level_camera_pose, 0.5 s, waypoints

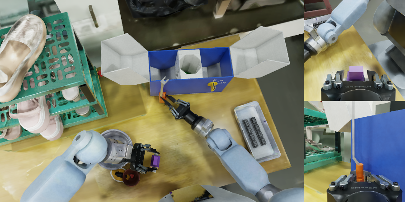R 53 1110 335, -75 7 65, 66 -1 76, 18. L 17 1000 54, 67 73 -10, -15 0 -99, 56. Camera 1178, 0 96 27, 100 0 0
R513777334425507565566499576018 L504750263567573490485500401056

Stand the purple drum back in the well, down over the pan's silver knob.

R515776332425507565566500576036 L504747263567573489484499401000
